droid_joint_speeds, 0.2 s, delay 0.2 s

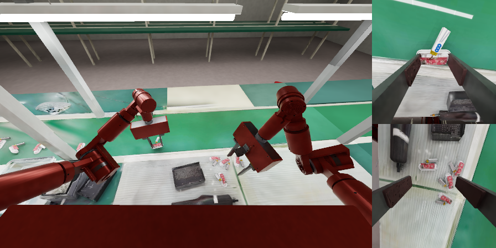R joints 154 -76 -118 -99 74 134 -40, 349 -213 109, -6 22 -97, 97 26 0, 80. L joints -133 -104 134 -78 -28 116 -69, 488 150 35, -6 -6 -100, 25 -97 4, 47. Torso joints 590. Base. Head 0 48. Camera 111 0 612, 68 -1 -74, 0 -100 1

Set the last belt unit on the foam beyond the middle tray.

[0.00, 0.00, 0.00, 0.00, 0.00, 0.00, 0.00, 0.15, 0.01, -0.12, 0.16, 0.03, -0.15, -0.15, -0.88, 0.65, 0.000, 0.000, 0.000, 0.00, 0.00, 0.00]
